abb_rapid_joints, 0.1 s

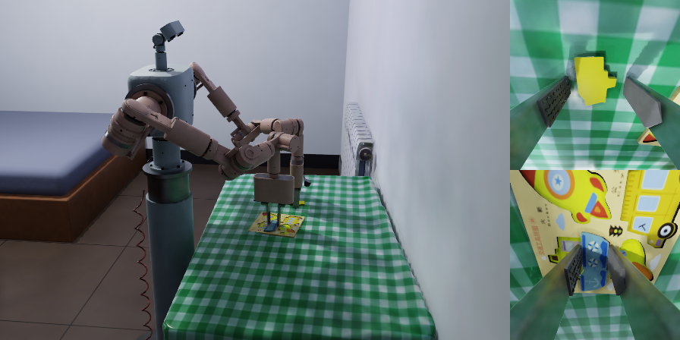R joints -34 106 32 -52 38 97 -25, 406 -18 18, 1 0 -100, 98 -17 1, 31. L joints -130 -95 144 -76 -30 102 -55, 485 186 16, 0 -2 -100, 0 -100 2, 69. Camera 518 -1776 869, -10 93 -34, 99 10 0
T_ROB_R: MoveAbsJ [-33.7,106.1,32.0,-52.1,38.2,96.7,-24.9], vmax, fine, tool0;
T_ROB_R: g_MoveTo 30.9;
T_ROB_L: MoveAbsJ [-129.7,-94.7,143.7,-75.8,-29.6,102.2,-55.1], vmax, fine, tool0;
T_ROB_L: g_MoveTo 69.0;

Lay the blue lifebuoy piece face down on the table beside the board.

T_ROB_R: MoveAbsJ [-33.6,106.0,32.0,-52.4,38.3,97.0,-24.8], vmax, fine, tool0;
T_ROB_R: g_MoveTo 26.5;
T_ROB_L: MoveAbsJ [-129.7,-94.7,143.7,-75.8,-29.7,102.3,-55.2], vmax, fine, tool0;
T_ROB_L: g_MoveTo 69.1;
